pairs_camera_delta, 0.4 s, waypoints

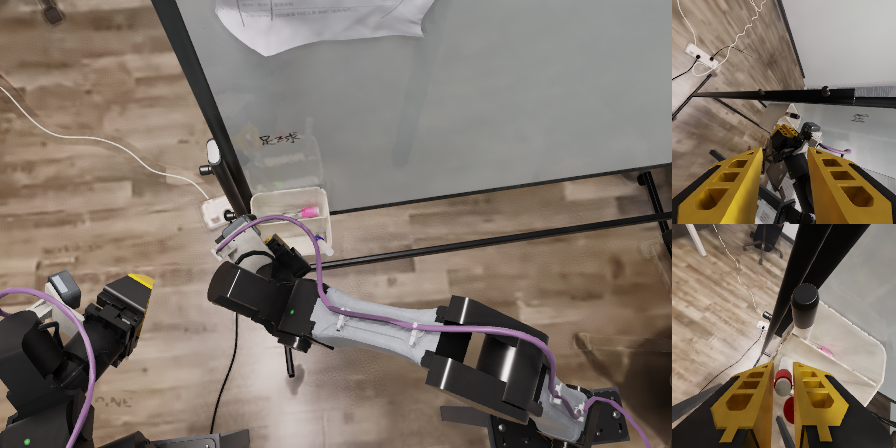R -114 39 957, -25 -46 85, 78 -62 -11, 14. L -262 94 813, 35 -59 73, 35 -64 -69, 40. Camera 1914, 0 -29 -96

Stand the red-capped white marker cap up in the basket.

R: position x=+0 y=+0 z=+0 rotation rx=+0.0 ry=+0.1 rz=+0.0 grip=+26 | L: grip=+1
